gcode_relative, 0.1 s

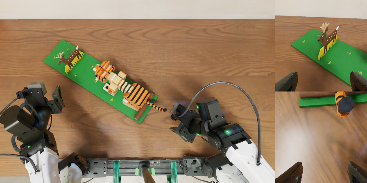R 164 -123 95, 22 50 -84, 83 -55 -11, 54. L 282 353 187, 93 6 -36, 6 -100 1, 62. Camera 65 33 784, 33 -1 -95, -1 -100 0

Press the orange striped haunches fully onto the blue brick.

T1 G91 G1 X0.8 Y-0.6 Z3.2 A-0.3 B-0.2 C0.0 S54.9
T2 G91 G1 X0.6 Y-1.0 Z0.2 A0.0 B0.0 C-0.3 S63.6
